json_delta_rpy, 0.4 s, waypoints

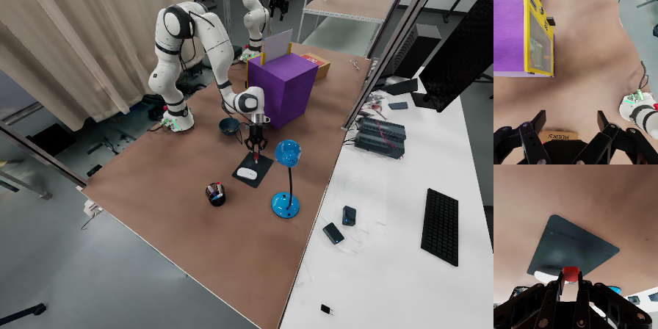R 579 -559 67, 31 -52 -80, 86 51 0, 27. L 279 276 453, -5 -14 -99, -93 37 0, 89. Camera 856 -1144 861, -29 51 -81, 87 49 -1

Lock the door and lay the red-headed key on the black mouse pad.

{"right": {"position": {"x": 0.0, "y": 0.0, "z": -15.0}, "rotation": {"roll": 0.0, "pitch": 0.3, "yaw": 0.1}, "grip": 0.00}, "left": {"position": {"x": 1.0, "y": -0.5, "z": 0.4}, "rotation": {"roll": -0.1, "pitch": -0.1, "yaw": -0.3}}}
